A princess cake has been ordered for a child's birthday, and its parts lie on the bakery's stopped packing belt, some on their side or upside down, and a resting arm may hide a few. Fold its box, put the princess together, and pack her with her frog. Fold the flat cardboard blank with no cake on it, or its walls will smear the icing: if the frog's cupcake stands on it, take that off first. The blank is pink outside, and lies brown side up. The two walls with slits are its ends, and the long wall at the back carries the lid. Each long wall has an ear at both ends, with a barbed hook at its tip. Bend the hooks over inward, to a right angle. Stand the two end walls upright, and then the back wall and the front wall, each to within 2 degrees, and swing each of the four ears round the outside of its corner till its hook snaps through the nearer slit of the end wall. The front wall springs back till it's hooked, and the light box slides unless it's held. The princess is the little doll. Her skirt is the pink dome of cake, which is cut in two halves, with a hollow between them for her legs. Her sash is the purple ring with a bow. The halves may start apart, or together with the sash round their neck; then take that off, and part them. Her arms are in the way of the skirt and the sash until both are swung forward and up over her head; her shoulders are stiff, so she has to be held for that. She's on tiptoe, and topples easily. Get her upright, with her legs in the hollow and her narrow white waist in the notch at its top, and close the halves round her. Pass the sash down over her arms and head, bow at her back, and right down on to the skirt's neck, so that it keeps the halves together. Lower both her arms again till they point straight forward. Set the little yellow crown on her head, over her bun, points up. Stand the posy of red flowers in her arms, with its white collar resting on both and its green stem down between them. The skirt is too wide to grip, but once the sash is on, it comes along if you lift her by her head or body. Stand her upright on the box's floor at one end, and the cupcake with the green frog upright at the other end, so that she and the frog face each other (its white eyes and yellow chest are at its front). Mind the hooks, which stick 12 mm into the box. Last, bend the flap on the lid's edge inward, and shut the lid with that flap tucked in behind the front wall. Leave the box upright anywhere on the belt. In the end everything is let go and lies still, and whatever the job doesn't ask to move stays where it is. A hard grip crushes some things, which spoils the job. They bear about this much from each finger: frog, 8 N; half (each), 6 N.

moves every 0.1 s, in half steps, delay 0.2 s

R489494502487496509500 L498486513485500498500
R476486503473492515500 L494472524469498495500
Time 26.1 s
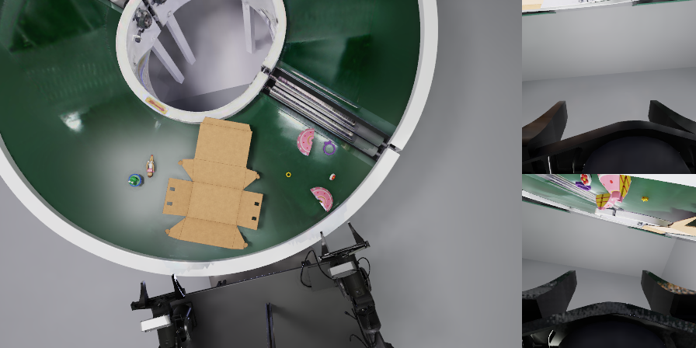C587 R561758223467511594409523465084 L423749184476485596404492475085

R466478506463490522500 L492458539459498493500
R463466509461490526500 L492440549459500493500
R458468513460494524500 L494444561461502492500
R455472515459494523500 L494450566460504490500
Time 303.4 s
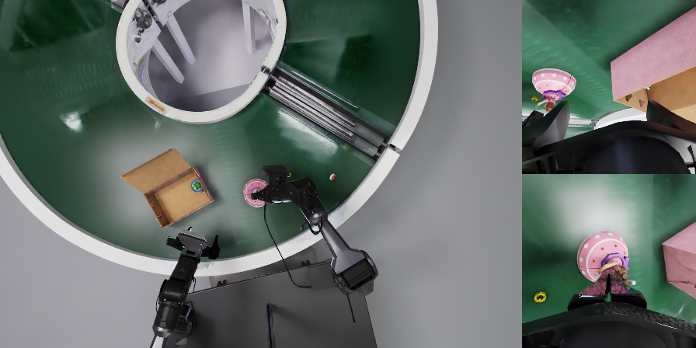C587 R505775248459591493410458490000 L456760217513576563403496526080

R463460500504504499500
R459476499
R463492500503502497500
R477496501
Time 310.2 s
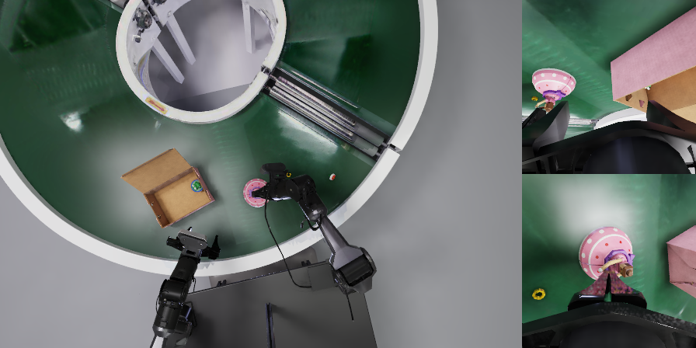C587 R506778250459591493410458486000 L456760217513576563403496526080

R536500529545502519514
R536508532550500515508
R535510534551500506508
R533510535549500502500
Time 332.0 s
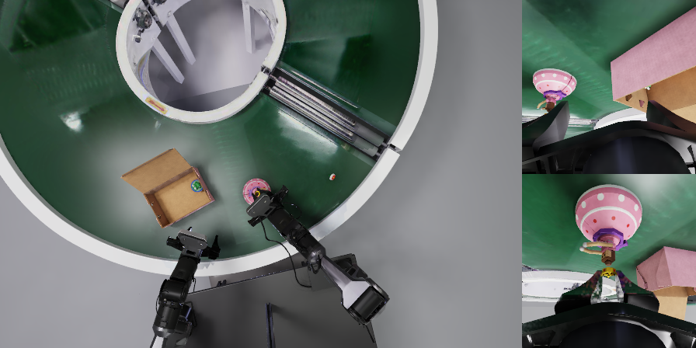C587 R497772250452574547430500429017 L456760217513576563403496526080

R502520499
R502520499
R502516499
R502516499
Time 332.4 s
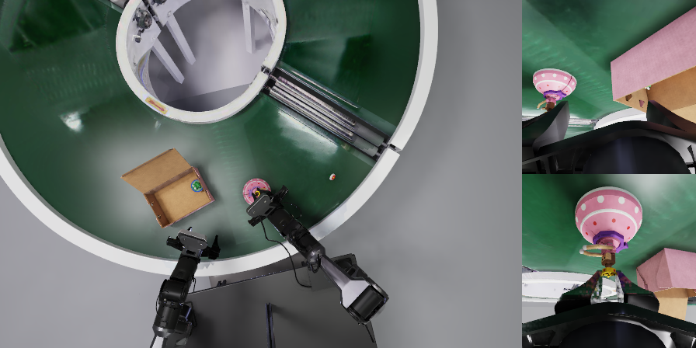C587 R497773250452574547430500429017 L456760217513576563403496526080

R503514497
R502514499
R502512499
R502508499
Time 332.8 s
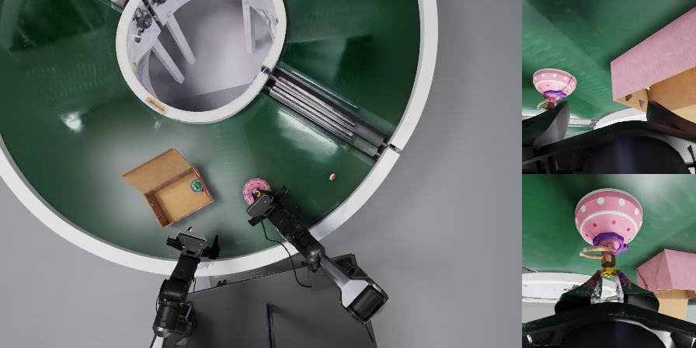C587 R497774250452575547430500429017 L456760217513576563403496526080

R502504499
R502504499
R502504499
R502504499
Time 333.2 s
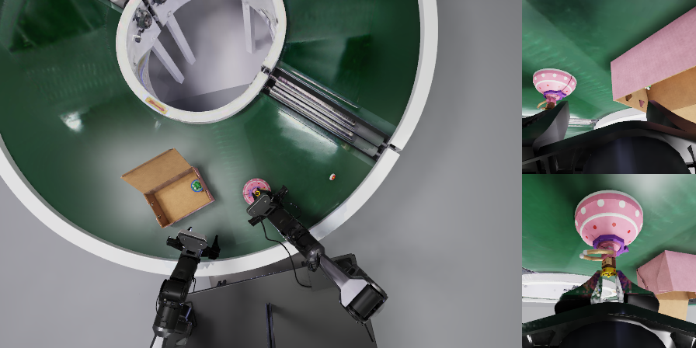C587 R497775250452574547430500429017 L456760217513576563403496526080

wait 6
R502502499500500500514
R502502499500500500513
R500500500500500500507
R497492503
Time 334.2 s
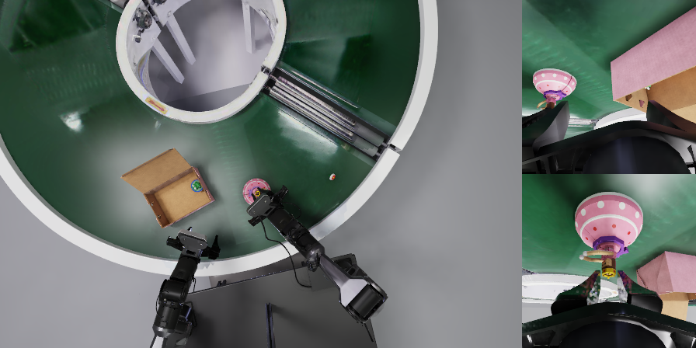C587 R498776250453575546430500429025 L456760217513576563403496526080

R497490503
R497492503
R497474503
R498456501
R527456506500498497500
R556462510498494494500
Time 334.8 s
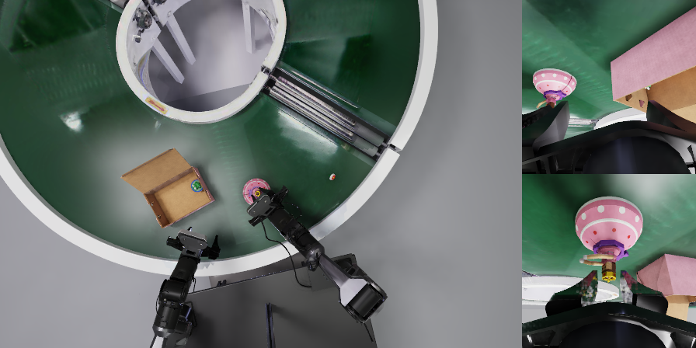C587 R498775249453576546430500429029 L456760217513576563403496526080

R579482511495492488500
R584498509492490488500
R581508504492490488500
R584514501489488488500
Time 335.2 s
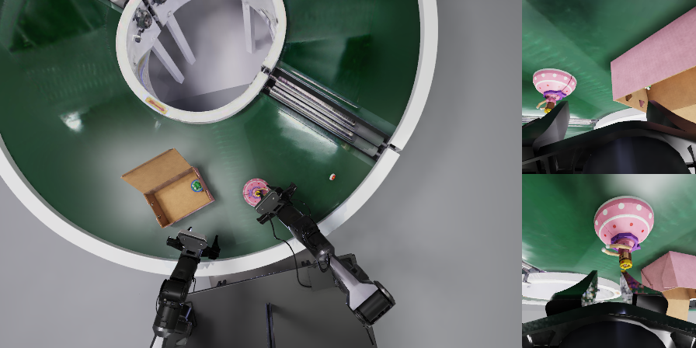C587 R506770252455577544432502427029 L456760217513576563403496526080

R585516500489488488500
R587516499488488489500
R563514493489490491500
R560514490488490492500
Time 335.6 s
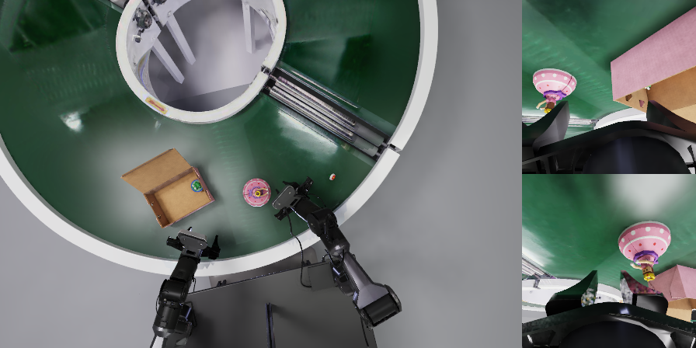C587 R520771255457581540436504423029 L456760217513576563403496526080

R567516489485490492500
R580516491484488490500
R557512490486490493500
R556510491486490493506
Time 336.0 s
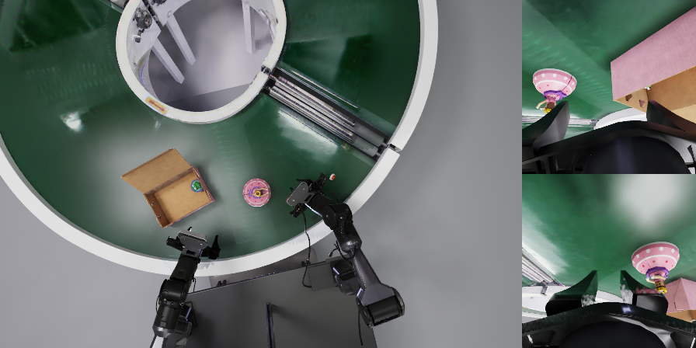C587 R532772256461585536440505420029 L456760217513576563403496526080

R562512491485490495506
R576516492482488492500
R556518488483488493500
R555522487482488495500
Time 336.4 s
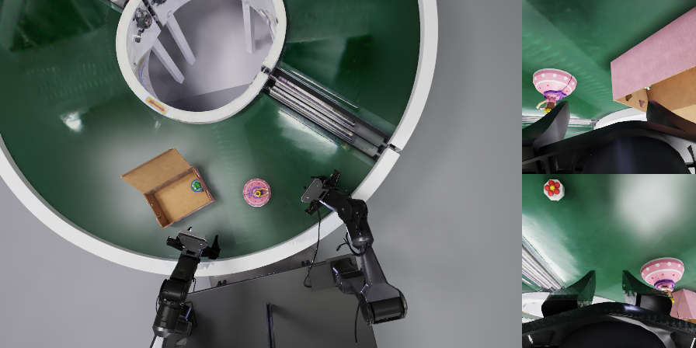C587 R544772258464587533443507418034 L456760217513576563403496526080

R562524486481488493500
R575526488479486491500
R552524484480488496500
R545532482480488496500
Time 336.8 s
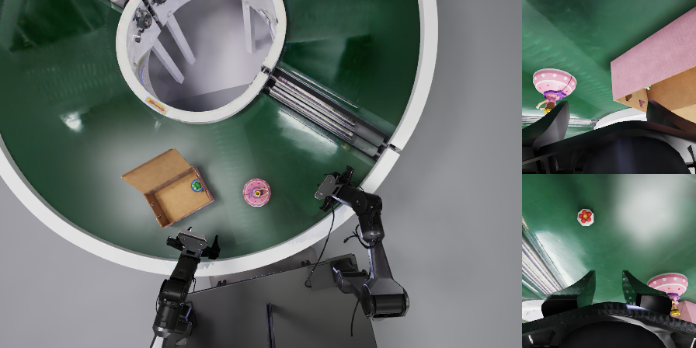C587 R556774260467590529446507416034 L456760217513576563403496526080

R540538481480488496500
R540540481480488496500
R527532479482490500500
R518530479482492500505
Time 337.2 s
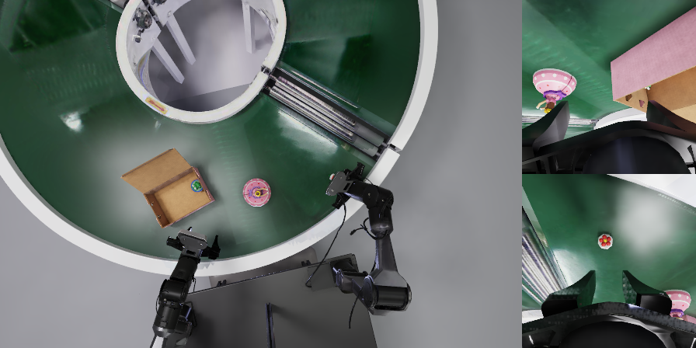C587 R566777262471592525450508414034 L456760217513576563403496526080

R512530477483492502505
R507530475483492502500
R505528475484494503500
R503526476484494503500
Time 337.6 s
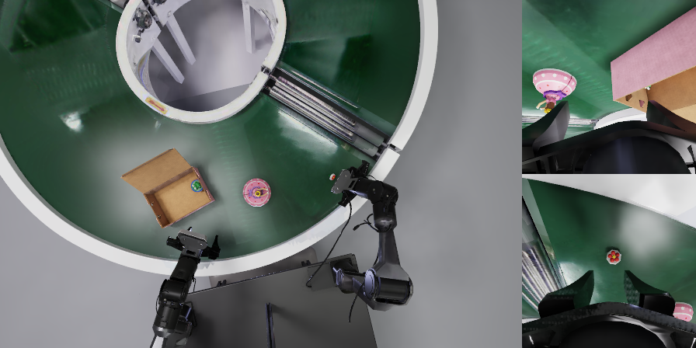C587 R571780263474594523453508412038 L456760217513576563403496526080

R500524476484494503500
R500524476484494503500
R502522477484494503500
R499518477486496505500
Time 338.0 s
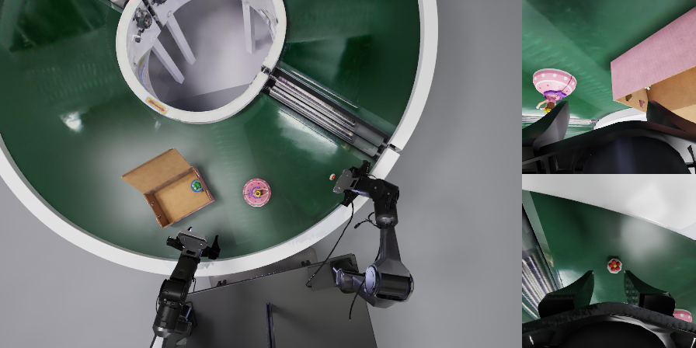C587 R573783263474595520455506411039 L456760217513576563403496526080

R495514476487496503500
R490512477488496505500
R489510475488498505500
R489510475487498506500
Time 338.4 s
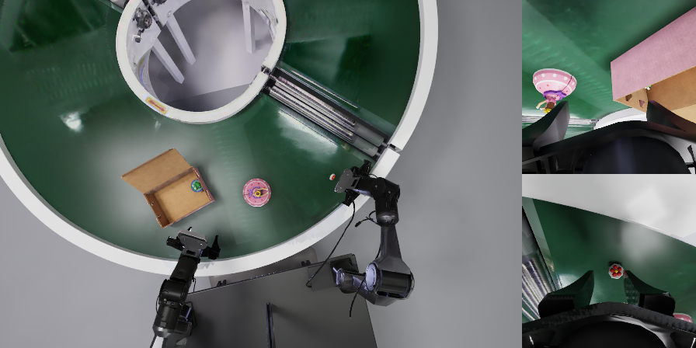C587 R575784263475595519455506411039 L456760217513576563403496526080

R488510474487498506500
R489510478488498505500
R491508481490498504500
R493506485493500504500
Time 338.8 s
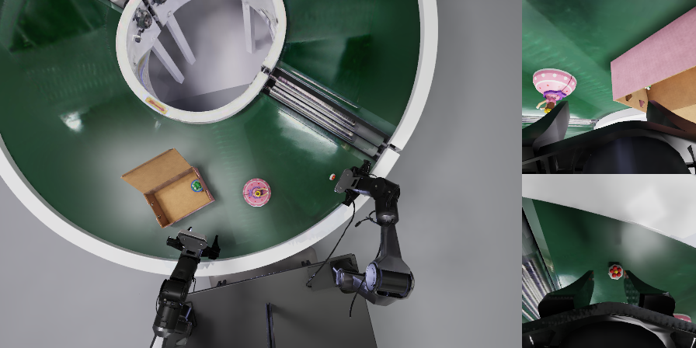C587 R574785262475595518456505410039 L456760217513576563403496526080

R494504490
R496502495
hold
hold
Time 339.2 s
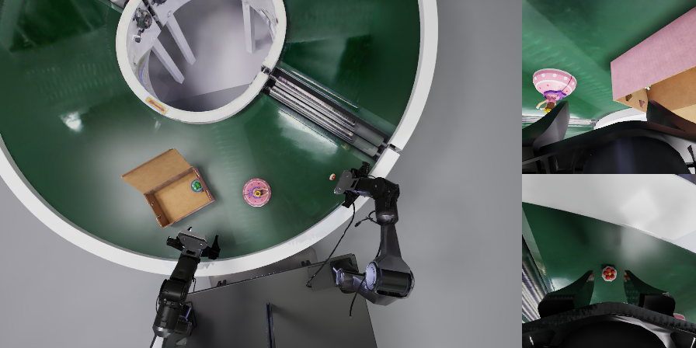C587 R574786260473595515456502410039 L456760217513576563403496526080

hold
R479502513
R463506522
R460504524
R474512522
R490518519
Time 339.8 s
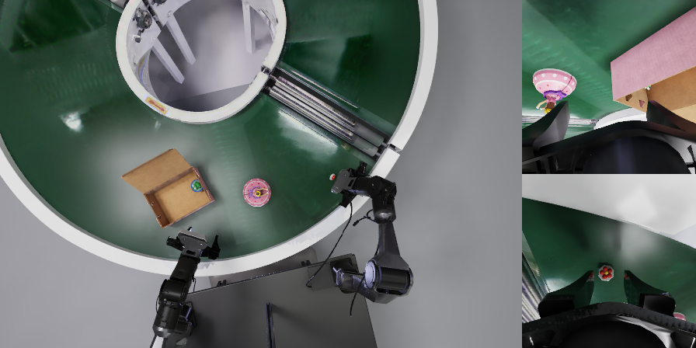C587 R571787260473595512456499410039 L456760217513576563403496526080

R500524518507500499500
R501524513
R499516508
R501512507
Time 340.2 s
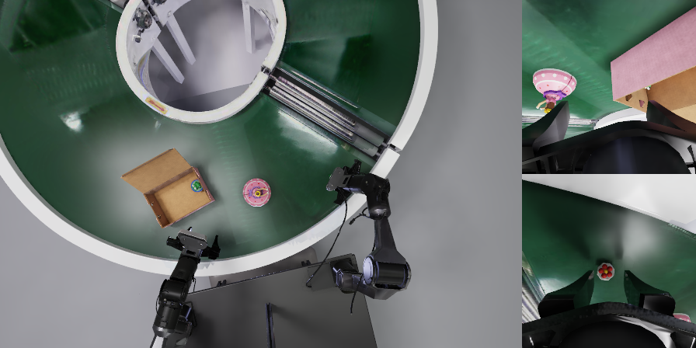C587 R568790262472595512456499410039 L456760217513576563403496526080

R501512507
R502512509
R501512507
R502514509
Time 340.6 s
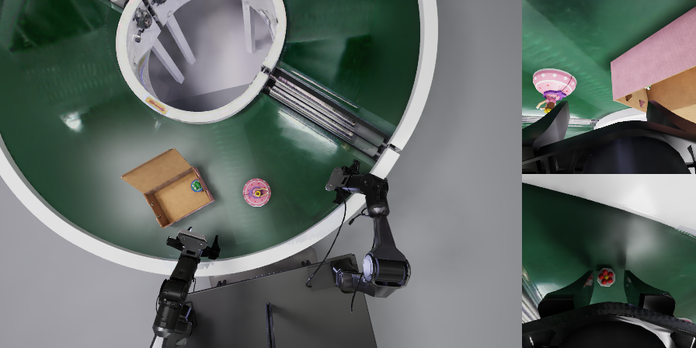C587 R568793262472595513456499410039 L456760217513576563403496526080

R501510507
R501506507
R502500506
R502498506
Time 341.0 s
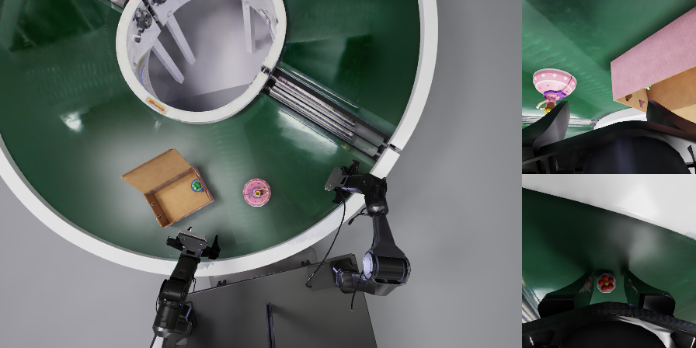C587 R568795262472595513456499410039 L456760217513576563403496526080

R502498506
R501498507
R502498506
R501498504
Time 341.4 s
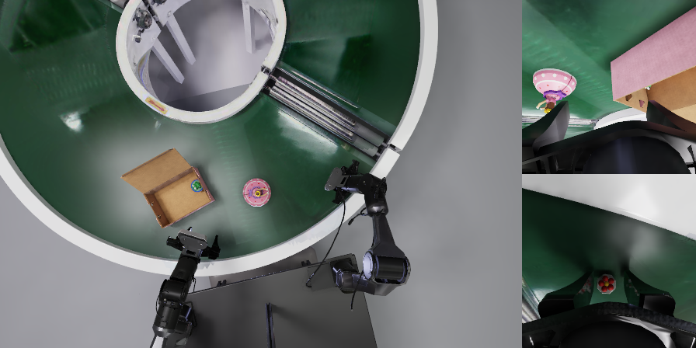C587 R568795262472595513456500410039 L456760217513576563403496526080

hold
hold
hold
R500498500500500500495
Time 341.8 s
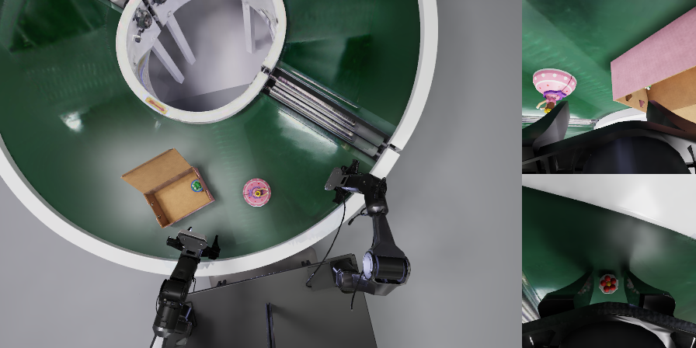C587 R568795263473595514456501410039 L456760217513576563403496526080

R500498500500500500495
R500498500500500500495
R500498500500500500495
R500498500500500500495
R500498500500500500495
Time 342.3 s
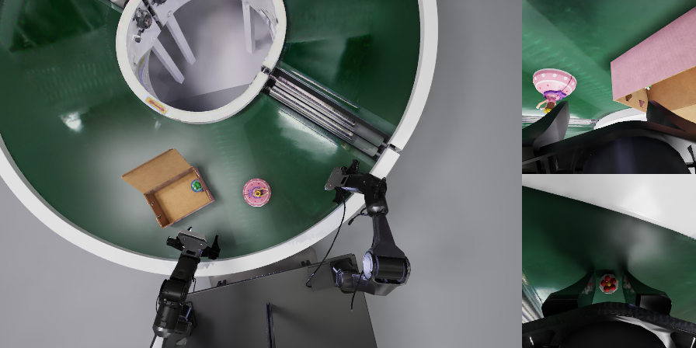C587 R568795263473595514456501410032 L456760217513576563403496526080

R500498500500500500495
R500498500500500500495
R500498500500500500495
R500498500500500500495
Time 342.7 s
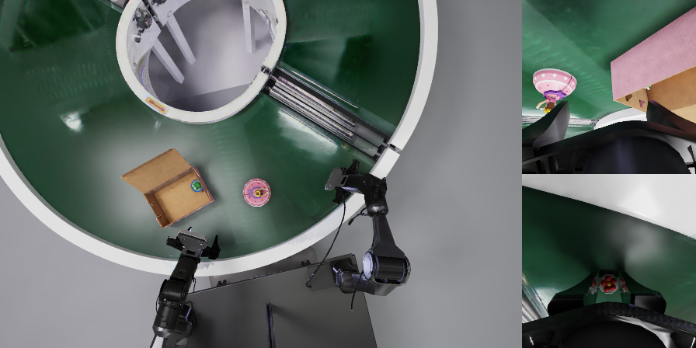C587 R568795263473595514456501410025 L456760217513576563403496526080

R500500500500500500495
R500500500500500500495
R500498500500500500508
hold
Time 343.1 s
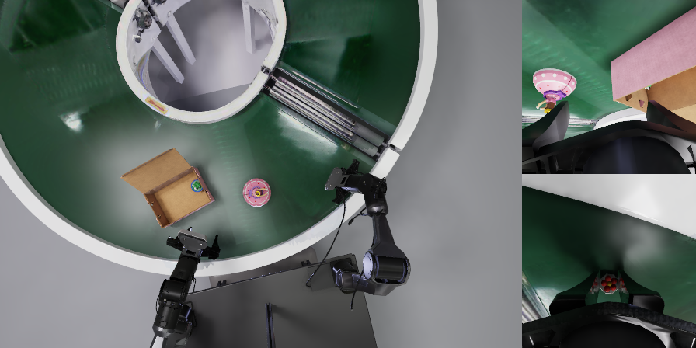C587 R568795263473595514456501410024 L456760217513576563403496526080

hold
hold
R497478500499502498500
R496456498497504500500
R487452498490518501500
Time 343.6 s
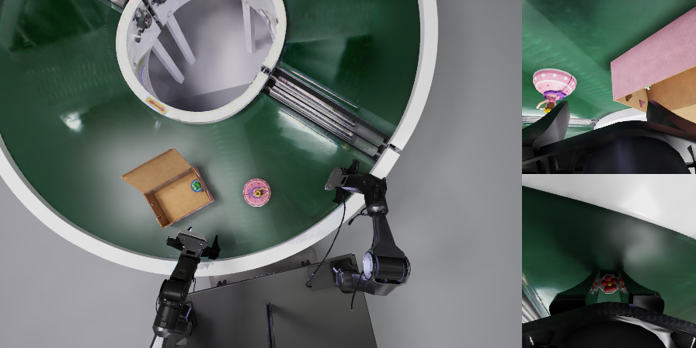C587 R568795263473595514456501410024 L456760217513576563403496526080

R479458494483530502500
R468472491479540503500
R464478489476544503500
R462482490476544503500
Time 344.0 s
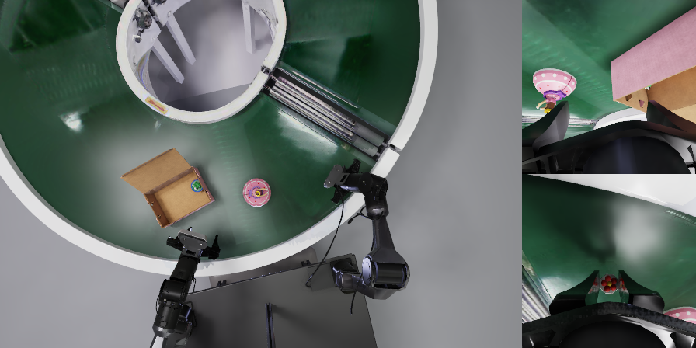C587 R566788263473596512447496415024 L456760217513576563403496526080

R464482492476544503500
R462484490476544503500
R462488490474544504500
R460490490474544504500
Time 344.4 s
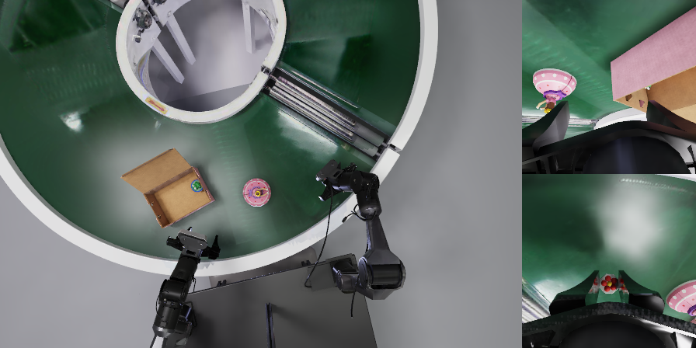C587 R558784261474596506428484432024 L456760217513576563403496526080

R461492492474544504500
R460494490474546504500
R460494490473546502500
R457494490473546502500
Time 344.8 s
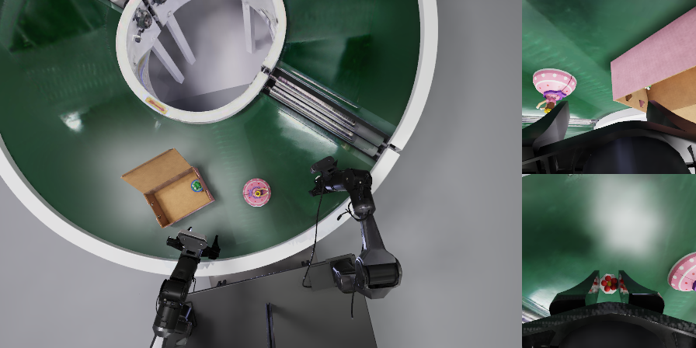C587 R552781260473596500415476454024 L456760217513576563403496526080

R455492491473546505500
R454492490476546505500
R454490490477546507500
R452490491478548508500
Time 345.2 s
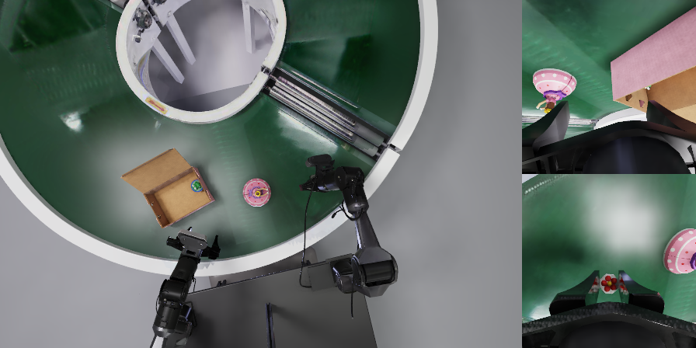C587 R545780258471596494406471480024 L456760217513576563403496526080

R452490491478548508500
R452490491478548508500
R451488492478548508500
R451488492478546508500
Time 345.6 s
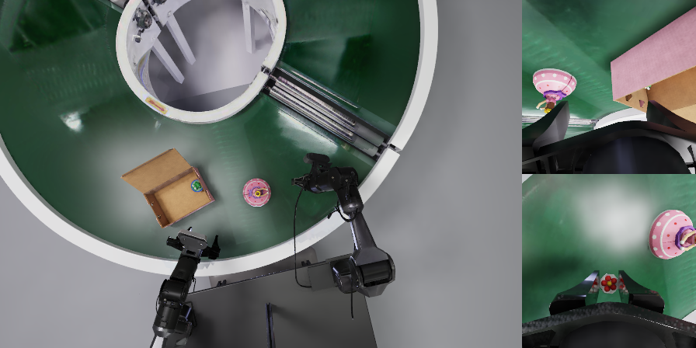C587 R538778256467594492406468508024 L456760217513576563403496526080

R451486492478546508500
R451486492477546510500
R451486492477546510500
R451486492475546511500
